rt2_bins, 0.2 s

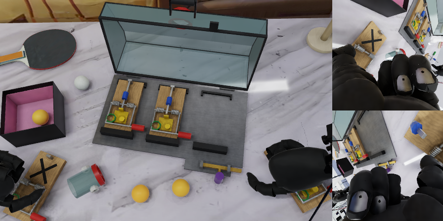R 367 -199 90, 52 9 -85, 16 -99 -1, 74, tips -80 -87 191, -72 -184 207, -50 -116 104, -25 -109 113, -14 -107 107. L 334 327 88, 41 -14 -90, -34 -94 -1, 74, tips -46 93 214, -31 181 219, -23 116 122, -2 109 119, 11 106 111. Camera 158 -5 698, 47 4 -88, 2 -100 -4

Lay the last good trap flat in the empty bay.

0 126 105 128 128 129 135 48 128 128 128 128 128 128 128 128 128 128 128 128 128 128 128 128 128 128 128 128 128 51 128 128 128 128 128 128 128 128 128 128 128 128 128 128 128
